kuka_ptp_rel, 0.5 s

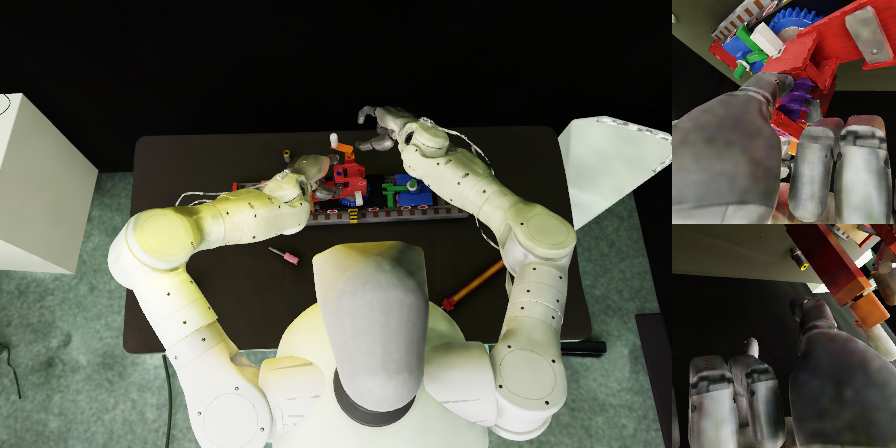R joints 76 -25 4 61 -75 0 -14, 625 -40 156, 13 64 -75, -98 21 2, 53, tips -37 -65 203, -34 -126 203, -15 -76 99, 4 -80 92, 22 -87 79. L joints 113 -29 -48 98 -48 -24 -20, 501 29 159, 3 -51 -86, 100 7 -1, 24, tips -33 88 193, -32 120 193, -12 79 97, 5 80 91, 24 86 80. Camera 3 52 1301, 32 -1 -95, -7 -100 -1

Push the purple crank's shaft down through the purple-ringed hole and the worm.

R: GRIP(54.4)
L: PTP_REL {A1 0.37, A2 -0.77, A3 -0.36, A4 0.48, A5 -0.30, A6 0.18, A7 0.62}
L: GRIP(40.6)
L: SET_thumb({thumb_x -3.6, thumb_y -6.7, thumb_z 2.8})
L: SET_index({index_x -2.4, index_y 7.2, index_z 2.3})
